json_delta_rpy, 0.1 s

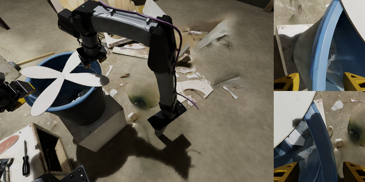R 347 -82 278, 29 6 -96, 1 -100 -6, 48. L 333 204 279, 43 -46 -78, 0 -86 51, 47. Camera -124 1 697, 45 -31 -84, -57 -82 -1

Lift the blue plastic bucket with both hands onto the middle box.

{"right": {"position": {"x": -2.9, "y": -3.1, "z": 18.0}, "rotation": {"roll": 0.7, "pitch": -0.9, "yaw": 0.0}, "grip": 0.53}, "left": {"position": {"x": -4.9, "y": 5.0, "z": 15.9}, "rotation": {"roll": -0.2, "pitch": -0.8, "yaw": -0.2}, "grip": 0.53}}
